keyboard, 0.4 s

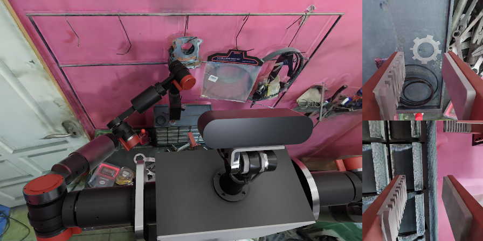R 95 853 489, -34 -17 92, 6 -98 -16, 27. L 12 790 554, -1 100 -1, 10 -1 -99, 28. Base. Camera 1045, 5 83 56, 100 -6 0

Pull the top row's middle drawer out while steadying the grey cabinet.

R> a16 w33 x7 L> d4 f29 s3 x24
